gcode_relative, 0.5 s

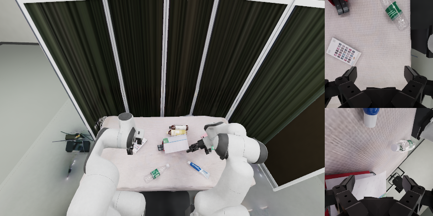R 433 -164 105, -19 85 -48, -68 23 69, 85. L 324 254 314, -1 2 -100, -100 3 1, 85. Camera -111 48 1163, 70 2 -72, 4 -100 2

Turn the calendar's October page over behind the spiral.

G4 P0
